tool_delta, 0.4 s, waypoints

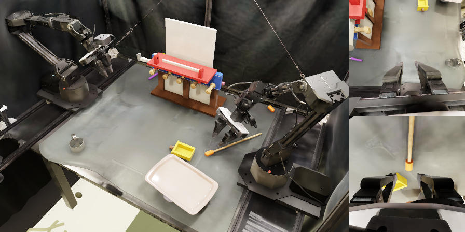R 168 787 720, -47 86 -19, 46 5 -89, 36. L -278 648 976, 52 82 -24, -39 -2 -92, 29. Camera 855, 0 68 74, 100 0 0

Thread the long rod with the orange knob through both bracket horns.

R507506517496500503501 L500500500500500500501
